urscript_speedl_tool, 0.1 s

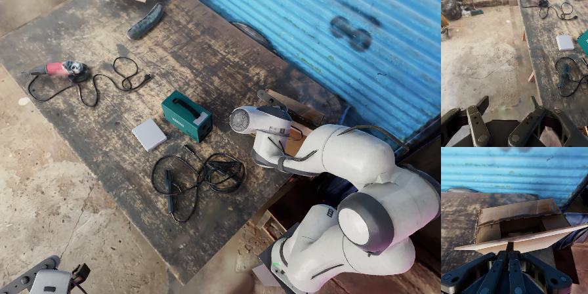R 206 959 608, 44 75 49, 74 0 -67, 1. L -416 821 14, -29 88 38, 80 0 60, 85. Camera 1222, 0 90 44, 100 0 0

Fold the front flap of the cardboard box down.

speedl(in_tool([0.094, -0.023, 0.108, 0.10, -0.67, -0.16]), a=5) # right
rq_move(252) # right
speedl(in_tool([0.000, 0.000, 0.000, 0.00, 0.00, 0.00]), a=5) # left
rq_move(9) # left
